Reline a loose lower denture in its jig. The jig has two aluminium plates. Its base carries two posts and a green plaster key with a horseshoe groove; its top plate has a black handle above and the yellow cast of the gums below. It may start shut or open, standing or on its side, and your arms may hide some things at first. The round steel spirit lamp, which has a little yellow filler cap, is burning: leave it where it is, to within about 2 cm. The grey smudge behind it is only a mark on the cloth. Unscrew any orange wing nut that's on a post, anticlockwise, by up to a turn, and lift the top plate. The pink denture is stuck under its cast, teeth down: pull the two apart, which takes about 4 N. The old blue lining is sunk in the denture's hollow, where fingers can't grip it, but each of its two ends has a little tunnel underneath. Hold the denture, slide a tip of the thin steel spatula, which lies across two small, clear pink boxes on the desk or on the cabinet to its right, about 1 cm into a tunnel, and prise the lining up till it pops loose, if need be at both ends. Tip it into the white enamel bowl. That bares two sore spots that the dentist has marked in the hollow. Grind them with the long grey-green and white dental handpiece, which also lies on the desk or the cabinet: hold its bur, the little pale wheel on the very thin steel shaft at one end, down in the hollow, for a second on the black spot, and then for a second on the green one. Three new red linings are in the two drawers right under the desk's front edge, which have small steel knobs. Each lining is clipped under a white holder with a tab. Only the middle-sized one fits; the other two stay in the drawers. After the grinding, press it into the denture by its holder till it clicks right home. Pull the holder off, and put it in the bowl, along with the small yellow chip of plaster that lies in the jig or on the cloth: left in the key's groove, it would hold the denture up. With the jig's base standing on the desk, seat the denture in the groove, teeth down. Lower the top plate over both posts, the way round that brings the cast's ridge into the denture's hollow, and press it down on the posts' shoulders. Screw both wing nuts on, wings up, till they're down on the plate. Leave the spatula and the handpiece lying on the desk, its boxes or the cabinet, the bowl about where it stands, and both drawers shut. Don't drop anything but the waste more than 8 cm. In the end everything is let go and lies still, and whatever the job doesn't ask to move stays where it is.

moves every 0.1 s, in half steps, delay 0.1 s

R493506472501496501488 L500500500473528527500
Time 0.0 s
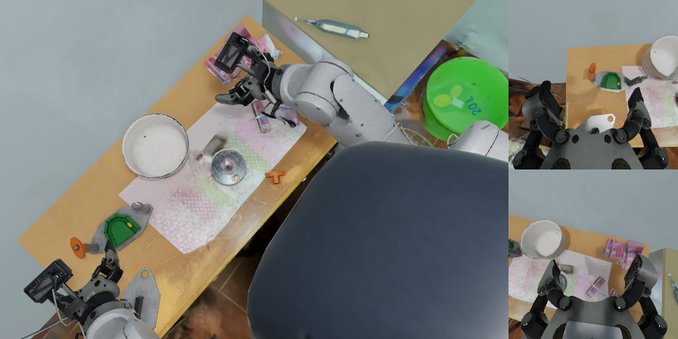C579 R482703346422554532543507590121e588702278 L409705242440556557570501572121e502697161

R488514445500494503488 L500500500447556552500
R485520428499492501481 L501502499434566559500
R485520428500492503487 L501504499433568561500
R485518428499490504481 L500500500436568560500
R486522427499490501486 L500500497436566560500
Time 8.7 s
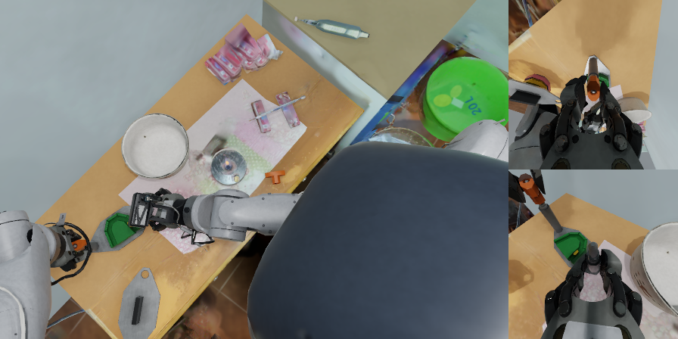C579 R426736276409541503506506600023e563702268 L400725250496600499456499590021e434621192

L498486493497470500490
L498474493499494501490
L496470499e507458510
L496480499e511462521
L496482496
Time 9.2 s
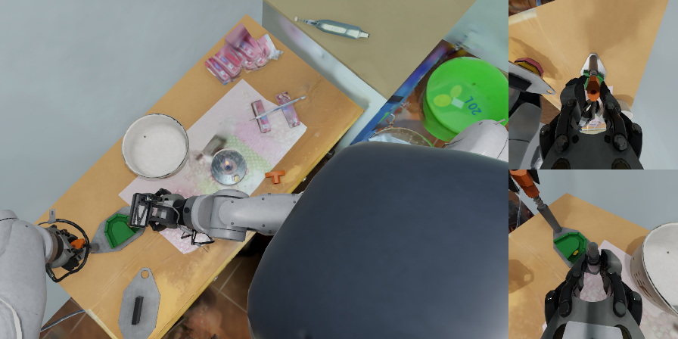C579 R426736276409541503506506600023e563702268 L401721250497600498440500580021e435616193

L497484497
L496482499
L499484499e510474515
Re500500511 L499484499e514470521
Re500500511 L496484496
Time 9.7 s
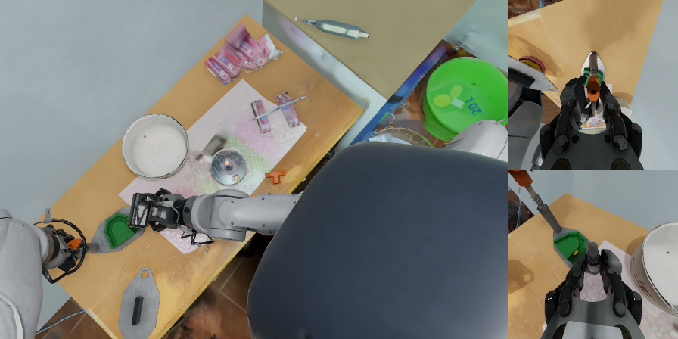C579 R426736276409541503506506600023e563702268 L401717250496600498440500580021e436611195

L496486499
L500492500
Le506492511
Le506492511
hold
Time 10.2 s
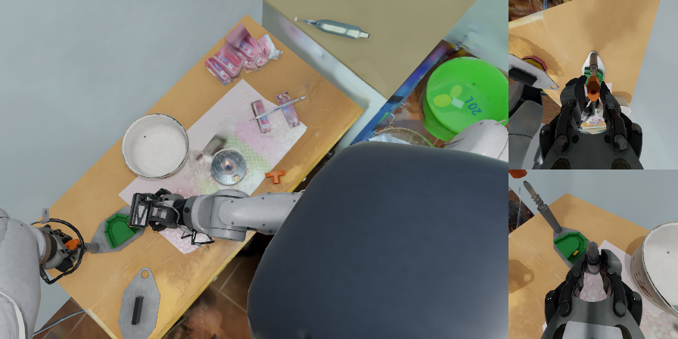C579 R426736276409541503506506600023e563702269 L401716249496600497440500580021e438608196

hold
hold
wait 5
R501502501500500500520 L491498478500512500490
R501502501500500500520 L484494455500522500490
R497492500500502503514 L481508453499522501490
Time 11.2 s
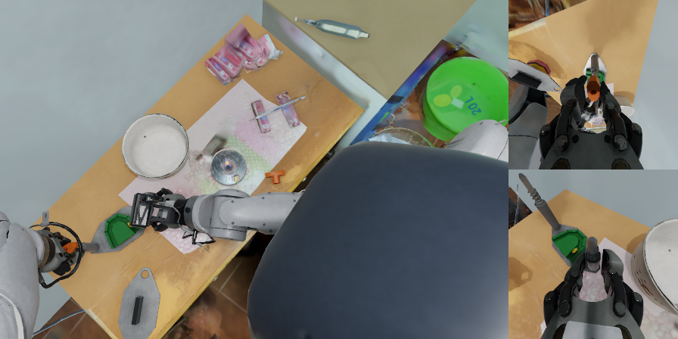C579 R427738276409542503506505600034e563702269 L399715247496600498445499584021e438608196

R493486499 L484526464500522500490e502500504
R521476495 L489540468499522499490e502506518
R548468493 L480542463496520502490
R564472499 L483546468499520501490
R565476506500502500500 L486550468497520500490
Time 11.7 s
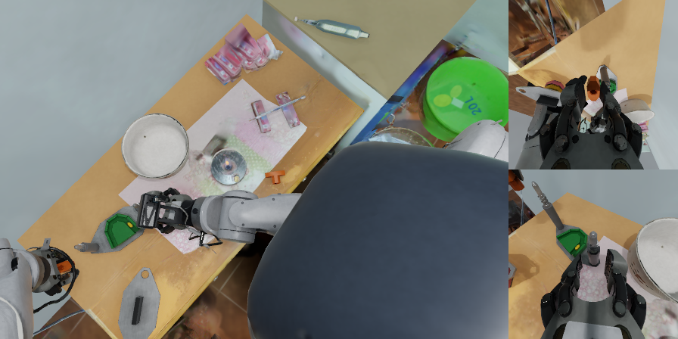C579 R433734275409541503506506600042e569703269 L395722238495600499463499593021e437609194

R567480516500506500500 L487550467497520500490
R566482523500508500500 L489550468499520501490
R566484526500508500500 L494556465497522500490
R565482530501508499500 L499560463497522500490
R568484530501510499500 L502562472499514499490
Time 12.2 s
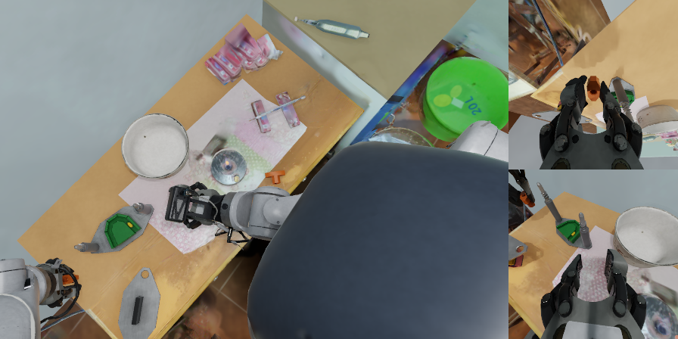C579 R449728279409541507511506599042e585703269 L392735231494600500483499599021e435616194

R566482531500510500500 L502562483499508499490
R568486527500508500496 L500546492
R568488527501508499500 L501530496
R567490522501508499500 L499514499500500500522
R567490522500508500500 L500506500500500500522
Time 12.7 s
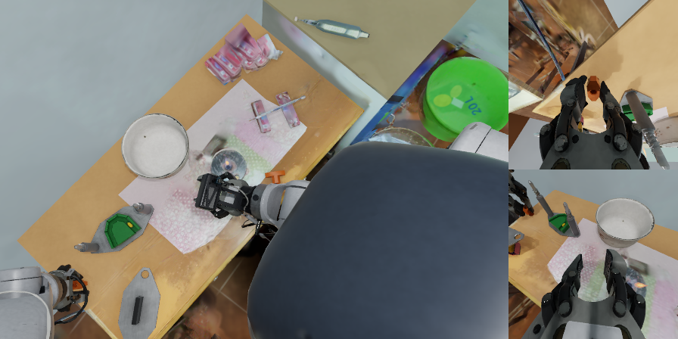C579 R467724285410541514518506598039e602698269 L392746228494600500488500599023e435624196

R569494520500510500500 L503504500500500500518
R570498519501510499500
R563500512501506499500 L504472504500502500500
R556500511501506499500 L506442505500504500500
R547502511500506500500 L500432506499506501500e498450473
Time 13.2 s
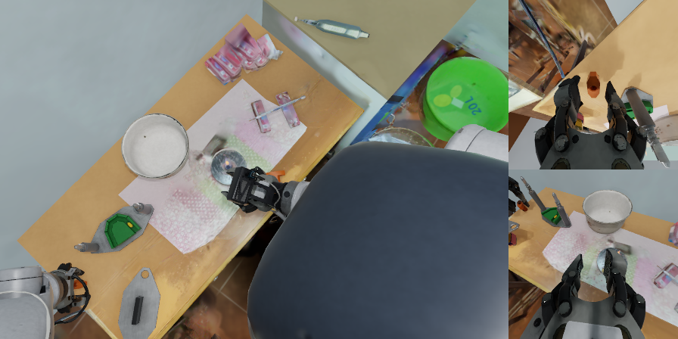C579 R481723289411541520524506597039e615692269 L394743229495600500489500599041e435622195

R554504509500506500500 L513440515499514501494e501454479
R564506510501508499500 L530446533503524500494
R571510506500508497500 L541450541503532500490
R572512504499508499500 L543454539500536500493
R545510504 L526472522500522500500
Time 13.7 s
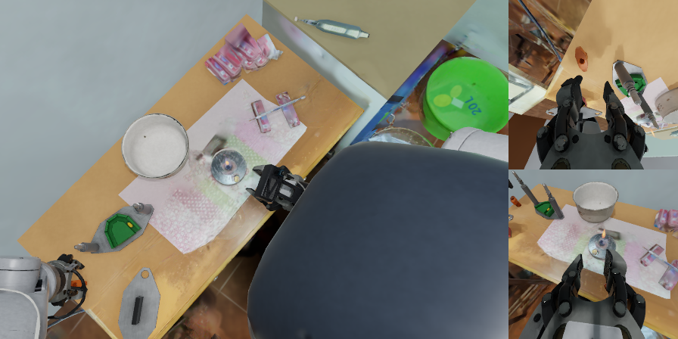C579 R495723290412541525530506595039e626683268 L399729235494600501509500600032e436610193

R544512503500506497500 L526484524500520500494
R555510505501508501500 L537488534500530500495
R565520500501508499500 L543494542500532500500
R567526502500506497500 L538500538500528500500e505502515
R561528502500506497500 L540510537500528500500e502510515
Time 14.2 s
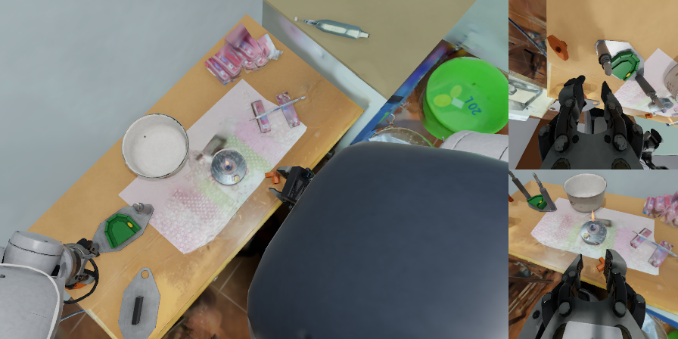C579 R509726291413540530535506593039e635673267 L407726243495600502532500595026e439606198

R558530505501508496500 L545518539500528500500
R557536504500508497500 L545524539499530499500
R558542505500508500500 L544526541499530499500
R555550505501508499500 L541526541500528500500
R550554505500508497500 L541526541500528500500e507526528
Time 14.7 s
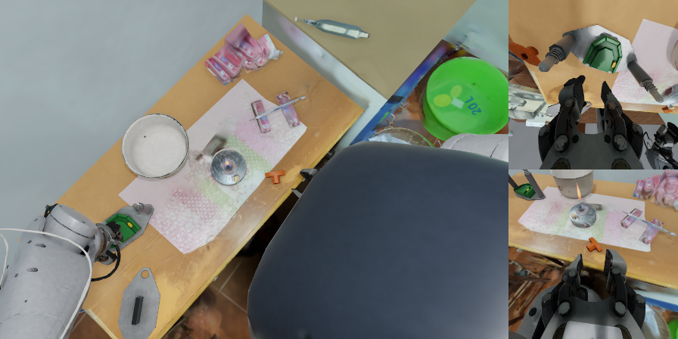C579 R524736291416541536542506591039e639666265 L419731255496600503558500582026e441609206

R543558507501510499500 L525516523500564500500e505516518
R539562508501510499500 L510506510500598500500
R530560509500508500500 L497502497499598501500
R523548510500506500500 L493498496499582501500
R519538509501506499500 L491498497500564503500e497502497
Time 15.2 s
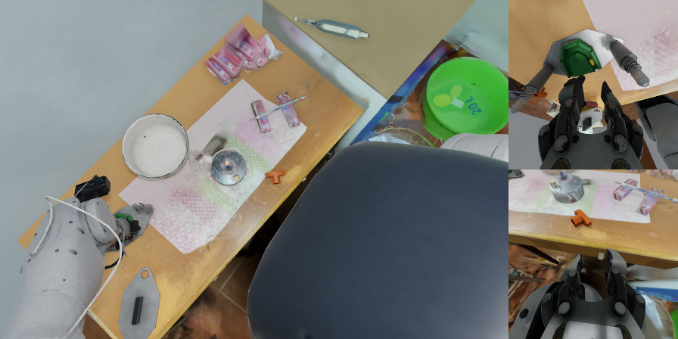C579 R532748292418541541547506588039e638667261 L423733259500600505596499528026e443610210

R510520507 L492498500500534503500e494504492
R507518507 L501502501500528500500
R507518507501504501500 L501502501500536500500
R509520508 L499500501500532500500
R506516505 L494498500500526503500
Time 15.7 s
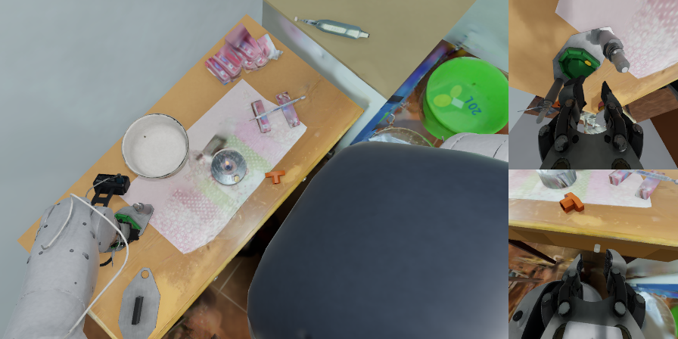C579 R536755293420541543549506587039e636669259 L423733259501600505600499490026e443610211

R506512505 L494498500500522503500
R505510507501504501500 L500500500500520500500e495504493
R505510507 L500500500500520500500e494506492
R505510507 L501502501501520499500
R503508506 L501502501501516499500
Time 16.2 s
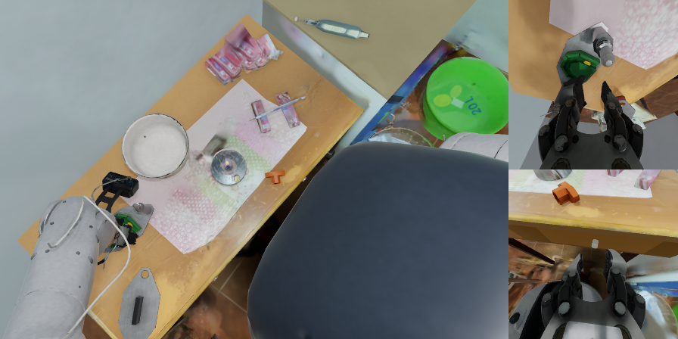C579 R537758293420541544551506586039e635671258 L422733259501600505595500470026e443610211

R502504504 L500502500500554500500
R499500504 L497502500500594500500
R499498504 L497500500499560501500
R499498504 L496498499500512503500e494504492
R499498504 L497498500e493504490
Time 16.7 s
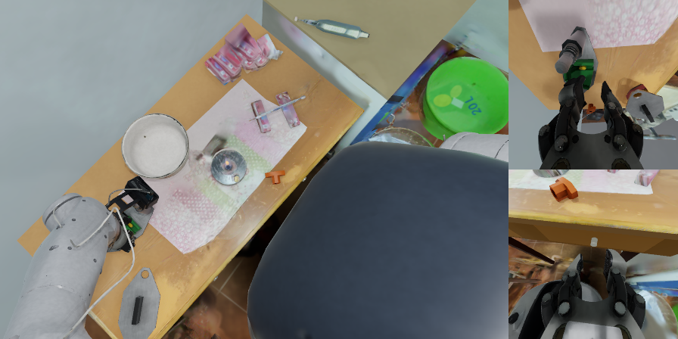C579 R538759293420541544551505586039e634671258 L423733260503600503572500431026e444610211

hold
hold
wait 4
R489510506 L496514513
R478518512 L494528524
R472522515 L494534530
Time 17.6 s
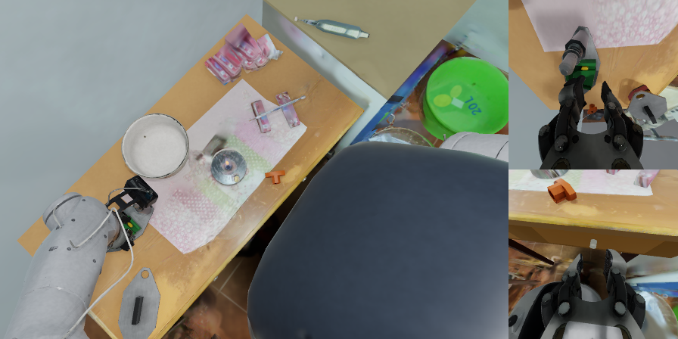C579 R536759295420540545551505586039e633673258 L422735261503600504573500431026e443612211

R469522515 L493534531
R472518512 L495530520
R475514512 L499528507
R486510503497500500462 L500518500
R496504499499500499462 L500510500
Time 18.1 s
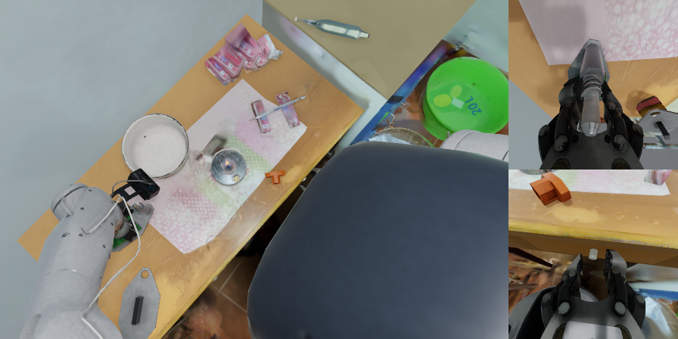C579 R529764299420540545551506586025e629678259 L422742266504600504573500431026e444621216

R501504496500500500475 L497506500
R503502497500500500487 L497508500
R518502484500500500487 L497506500
R531502469499500499487 L500504500
R545502457 L501504499499498499482
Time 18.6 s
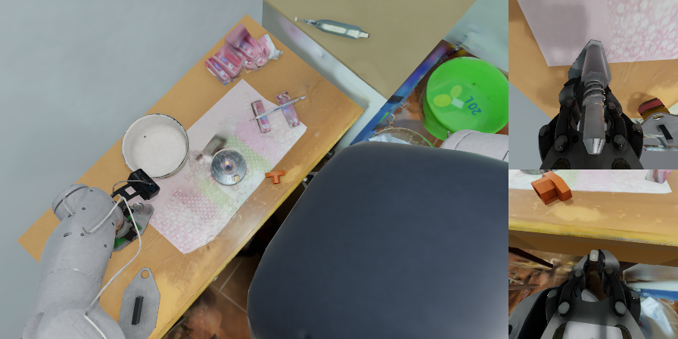C579 R531764297420540545551506586015e629678259 L421743266503600504573501431025e444622216

R552502453 L501504499499498499482
R553502451 L503504497499500499490
R553504451 L503504497
R553504451 L503504497
R555502450 L503504497
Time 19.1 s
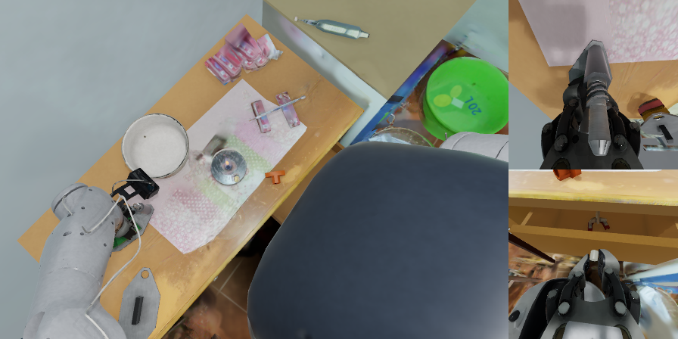C579 R542764287420540545552507585015e633672254 L421743266503600504573500432012e444622216

R549504453 L503498497500500500504
R542504460 L503492497
R534504466 L503490497
R523504478 L497490500
R521504481 L496482502
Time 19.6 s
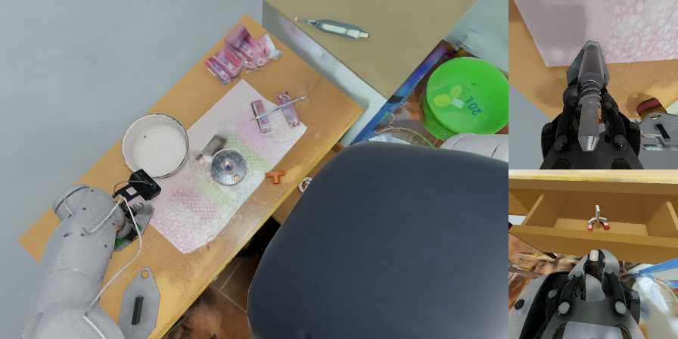C579 R551764278420540545552506585015e634668251 L422743266504600504573500431012e444621216

R522502479 L496478502500498500490
R522504479 L494476503
R518504481 L496478504500500500504
R515504484 L497480503
R516504482 L496482504
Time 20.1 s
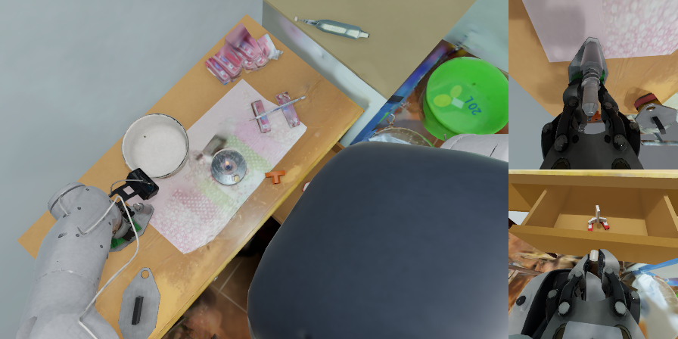C579 R555763275420540545552506585015e635667250 L422739265504600503573499431012e444619215

R516504482 L497482503
R516504482 L497482503
R512504487 L496486504
R510504490 L496492504
R507504493 L497494503
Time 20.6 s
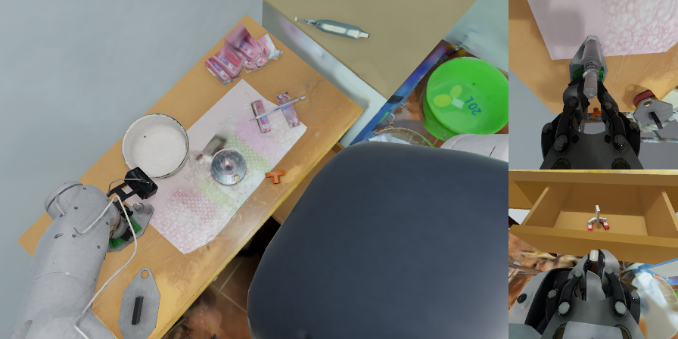C579 R557763274420540546552506585015e635666249 L422736265504600503573499431012e444616215

R507504493 L496494504
R507504493 L496494504
R507504493 L496496504
R505502494 L497496503
R504502496
R503502497
hold
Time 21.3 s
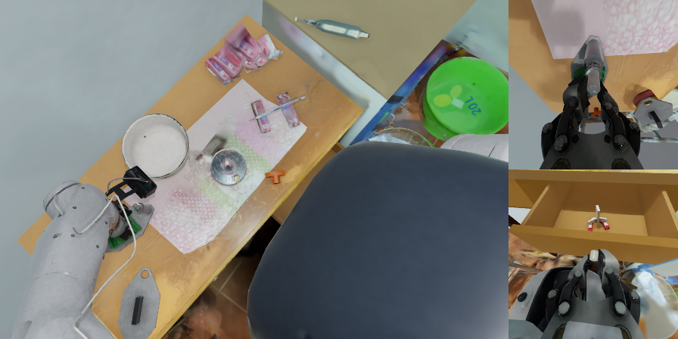C579 R557763273420540545552506585015e635666249 L421736266504600503573500432012e444616214

hold
L500500500500500500490
L500500500500500500504
hold
hold
hold
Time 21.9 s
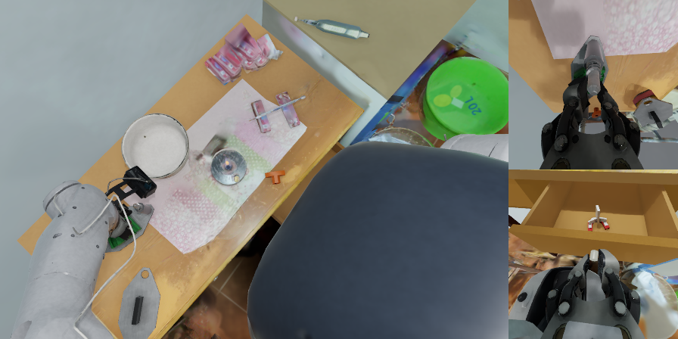C579 R557763273420540545552506585015e635666250 L421736266504600503573500432012e444616214

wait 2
R485502513 L497482524508488500500
R469502528 L492464550514478499490
R463502531 L489462550514480499504
R460502534 L489464550514478499500
R458502537 L489460556515474498500
R462502533 L489462550514480499500
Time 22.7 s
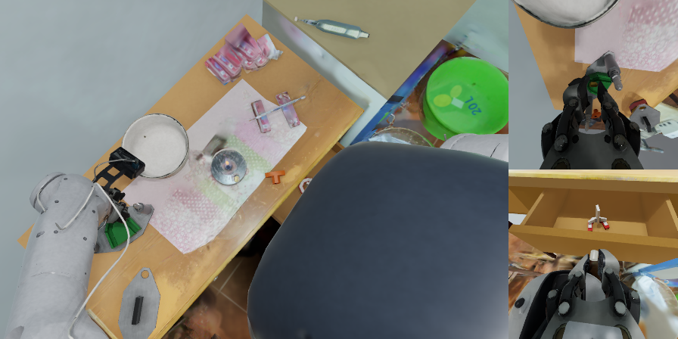C579 R551764279421541545552506585015e634668251 L420728276504599515584505447012e444614214

R459502536 L495468553514478499500
R453502541 L499470559517472497500
R464502530 L502478545513482498490e494506495
R463502531 L509490541513482498504e494512495
R453502541 L517498549517474494500
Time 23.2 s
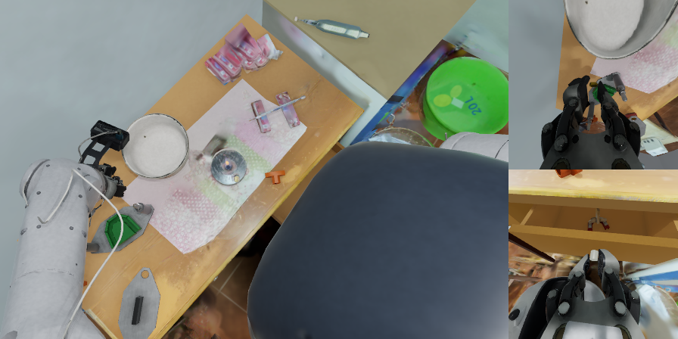C579 R542764287421540545552506585015e632672254 L418720289500596528593510466012e444613214

R445502547 L529506551515474492500
R448502547 L533514547515476492500
R458502537 L541524547515478492500
R469502528 L547532544517478491500
R484502515500498500523 L551536539514480491500e496542502
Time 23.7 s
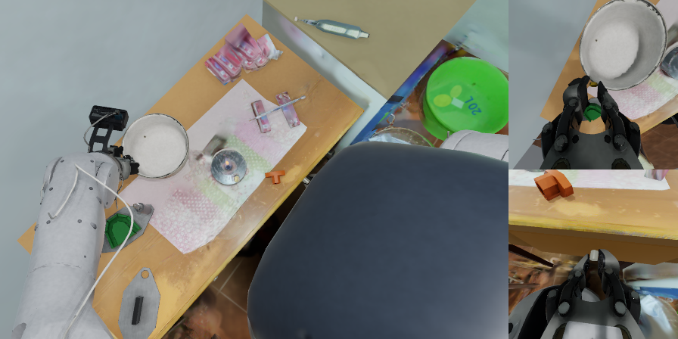C579 R531764297421540545552506585015e629678258 L424722302497591542599508491012e444618215

R493502505500498500523 L542532531511484491490e497540500
R496498504501500501518 L536526526510486493490
R493492505 L520516513506492497504
R493492505 L520514511504496496500
R493492505 L516514512506492497500
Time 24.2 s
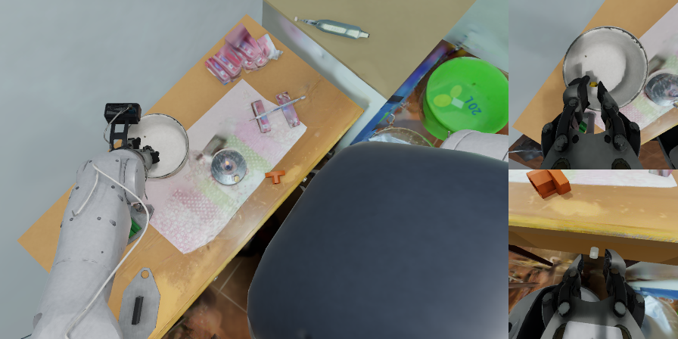C579 R530765298421541545551506586036e629679259 L432728308496587550600503504012e444625216

R493492505 L517516513506492497500
R494494503 L517514511503496497500
R499498501 L514510508503496497500
L510508510504496498500
L512510508504496498500
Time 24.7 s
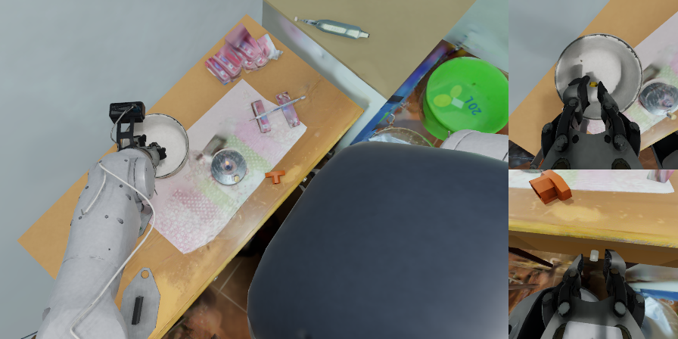C579 R530764298420540545551506586036e629679259 L435730311494585553600501509012e445628217

L513510507501496499500
L513508507501496499500
L509506505
L504504501
hold
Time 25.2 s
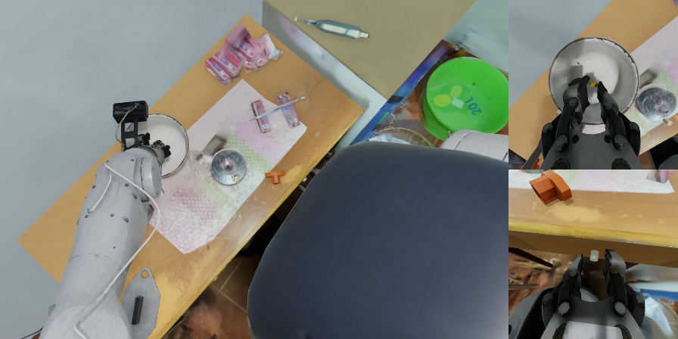C579 R529764298420540545551506586036e629679258 L436731312493584554599500512012e445629217

hold
hold
R519488488 L500502500500500500520
R539478473 L501502499500500500520
R544480470 L500500500500500500514
R537486477
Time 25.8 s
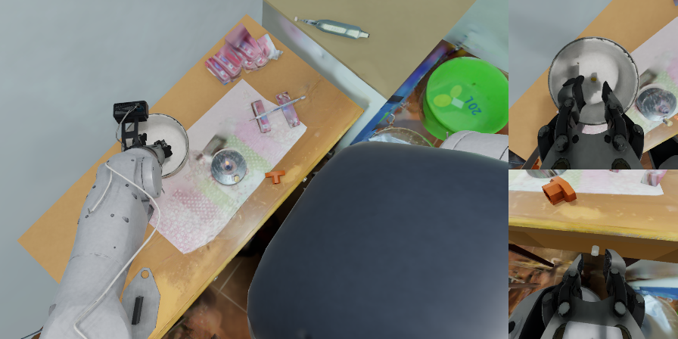C579 R534761294420540545551506586036e631675257 L436732312493584554599500512031e444628216

R524490489 L510490474504498501500
R515496495 L521480451507492504500
R508498500 L525472438507492504500
R506498500 L527472438506492503500
R504498501 L524472435507492504500
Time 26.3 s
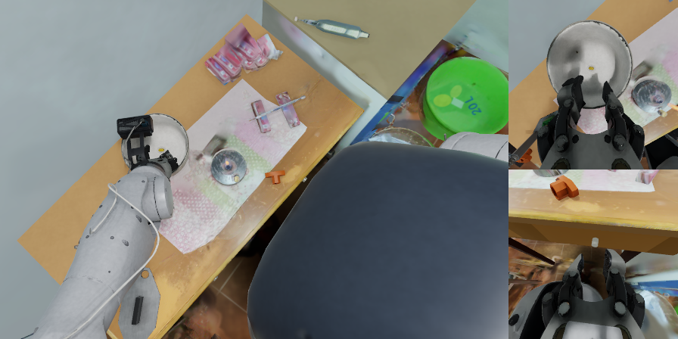C579 R537759292420540545551506586036e634672256 L440728303488581557598502518031e440624209

L527472435507492504500e474488437
L526476437507492504500e475498436
L530476441509492503500
R499470499501490490500 L529484439507492501500
R494442495502480480500 L525486444509492503500
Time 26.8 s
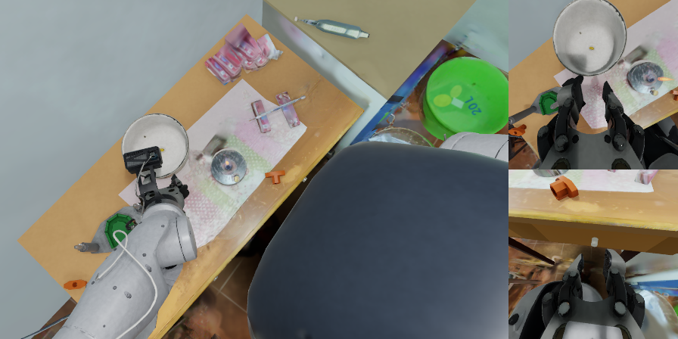C579 R538758292421543543549504587036e635670258 L447721285479576562596504527031e435621194

R493440496501480484500 L517490458506494503500
R477454481501478487500 L521496454504496501505
R459462468502472483500 L521494445507494504505
R466472474501480490500 L518502457504496501500
R470478483500486494500 L518504457503494500500
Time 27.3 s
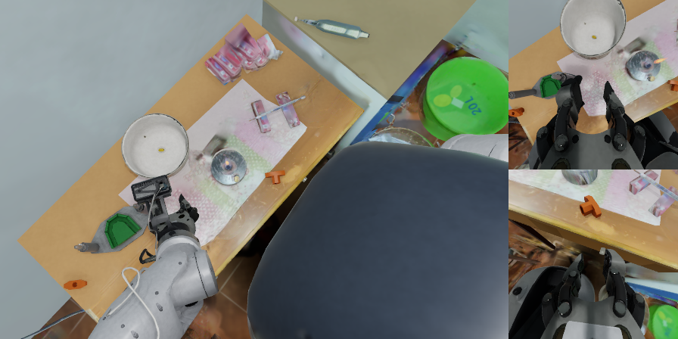C579 R532747288421553529533497594036e640664267 L451719275473571565594506533035e433623185

R468486476500484492500 L516500447507492504500
R454480471501480493500 L527508432509492503500
R454482468501478490500 L527512432507492501500
R448480465501476490500 L529516431507492501500
R443480464501476490500 L526516431507492501500
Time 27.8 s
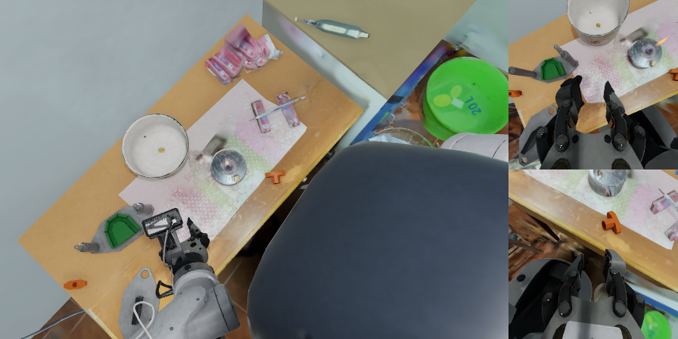C579 R522744281423562515514493599036e638668273 L455719260465564568591506541035e432630176

R441480464501476490500 L527522430507492501500
R439480463501476490500 L523522434507492504500e500502535
R436478463501476493500 L525526438504492504500e501522528
R436478463501476493500 L525530444504494504500
R438478464501478490500 L528536447506494503500
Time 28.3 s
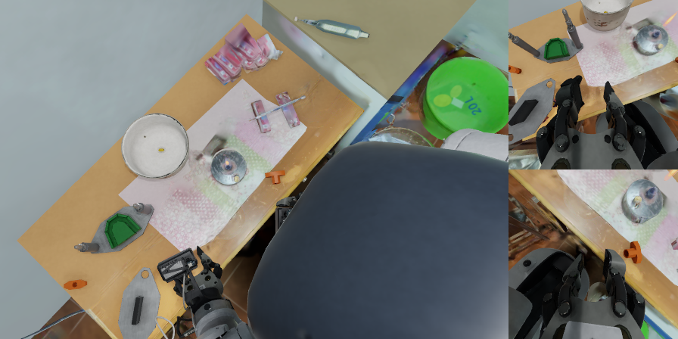C579 R509741272428570501493492599036e631678275 L460724246458558570588505548035e433635176

R435478464500478492500 L524538448507492501500
R434476463500476494500 L525546450507492501500
R436478463500476494500 L526550451509490503500
R438480461500476494500 L528556458509490503500
R436480463500474494500 L527560465509492503500
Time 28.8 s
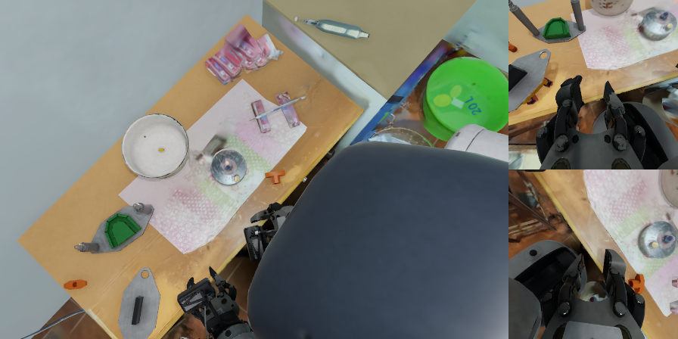C579 R495738262437576487471493596036e615692275 L466733234451550572584504554035e437653170

R436480463498474496500 L526564472509492503500
R436478463497476497500 L527566476507492504500e554578457
R438480461497474497500 L528566479509492503500e560574450
R438478461499474499500 L522570474509490503500
R438478461497474500500 L525568476509492503500
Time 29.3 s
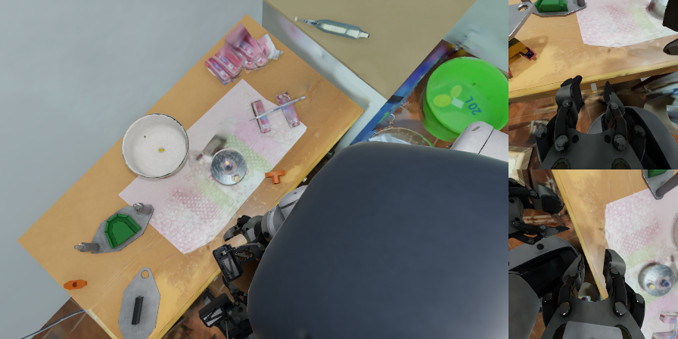C579 R481734252446580472449497586036e595701275 L472749228445542572580501560035e449671162

R439480460496474499500 L526566481510492504500e567560475
R439482463496474499500 L517540488504496504500e548536468
R438480461496474502500 L507516490
R439480463496472502500
R441480461496472499500
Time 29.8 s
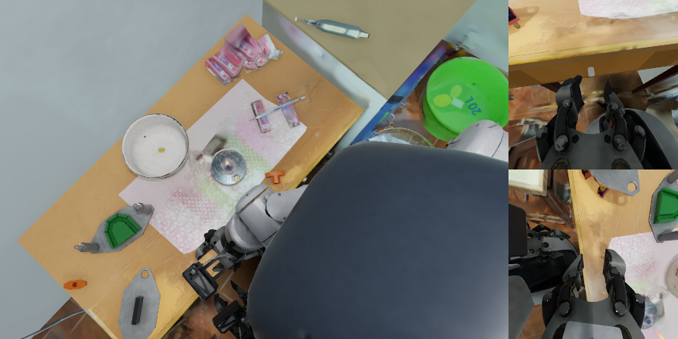C579 R466730241457579455428501570036e572703276 L476759225441538572577500564035e460681157

R442480463497474500500 Le512500473
R441480461496472502500 Le514500467
R443482461496472499500e408472543 L497502494
R442480463496474499500e404464550
R441482470500472500500
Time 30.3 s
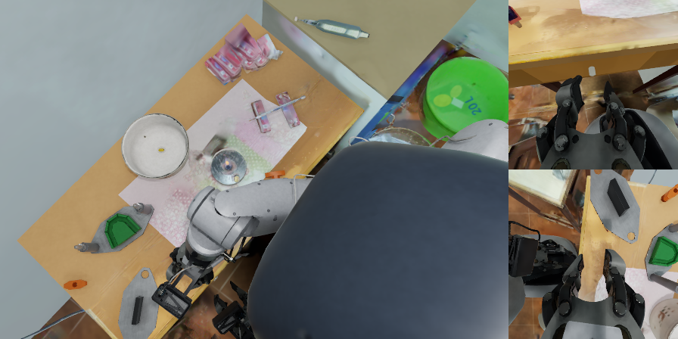C579 R454727231469576443415505553036e553699280 L476759225441538571577500564035e461681154

R442484465499472501500 Le515500473
R442480460496472502500e410444518 Le517500467
R446482461496474499500e410436520 L497502494
R464490486503484500500
R471490484501486501500
